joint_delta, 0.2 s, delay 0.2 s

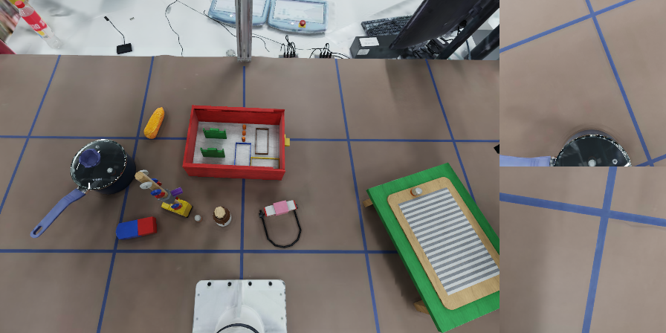R joints 84 -90 93 -94 130 -4, 482 -798 174, -8 -7 -99, 14 -99 6, 87. L joints -88 -114 -122 -37 -135 -72, 499 560 455, 0 1 -100, 93 -37 -1, 87. Camera 188 -20 788, 36 -1 -93, 0 -100 1

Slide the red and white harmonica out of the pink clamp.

L504414433647497299500
